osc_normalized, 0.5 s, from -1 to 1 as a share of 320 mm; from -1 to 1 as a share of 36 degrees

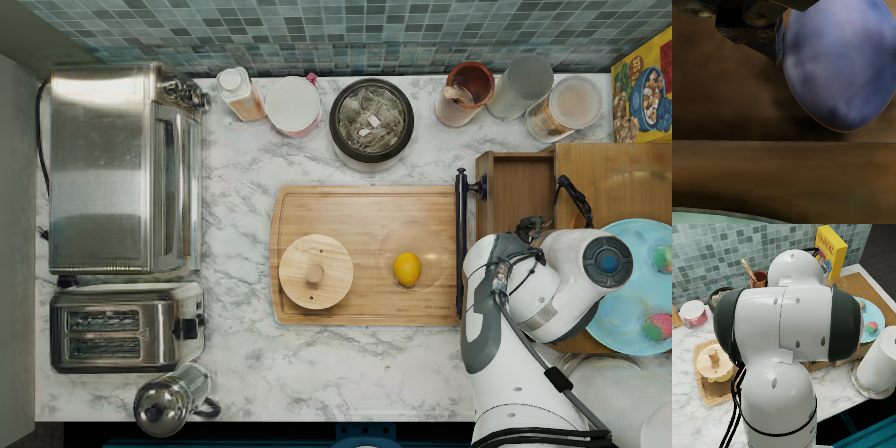R 484 -307 40, 1 -1 -100, 100 -1 1, 67. Camera 507 22 1051, 4 4 -100, -1 -100 -4

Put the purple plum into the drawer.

[0.004, 0.002, 0.000, -0.003, -0.007, 0.001, 0.36]
